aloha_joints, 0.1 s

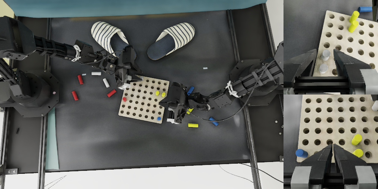R joints 23 9 46 75 -27 -45, -77 -61 55, 16 72 -67, 97 -24 -3, 0. L joints 15 15 43 51 -26 -41, 45 20 53, -15 -78 -61, -99 9 13, 28. Camera -219 23 875, 22 -1 -98, -5 -100 0
[0.259, 0.258, 0.742, 0.892, -0.446, -0.715, 0.43, 0.409, 0.165, 0.803, 1.307, -0.464, -0.787, 0.00]

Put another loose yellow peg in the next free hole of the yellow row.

[0.255, 0.204, 0.747, 0.971, -0.420, -0.779, 0.44, 0.325, 0.040, 0.848, 1.276, -0.225, -0.740, 0.23]
